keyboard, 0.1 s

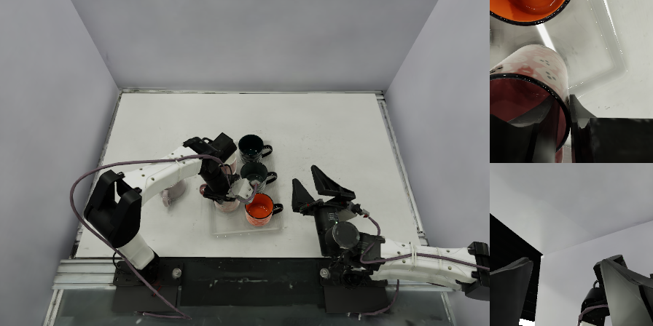R 156 681 363, -8 -4 100, -46 89 0, 68. L -74 861 379, 37 90 -21, -37 -6 -93, 8. Camera 962, -1 86 51, 100 1 0

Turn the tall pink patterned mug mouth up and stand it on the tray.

L> z22
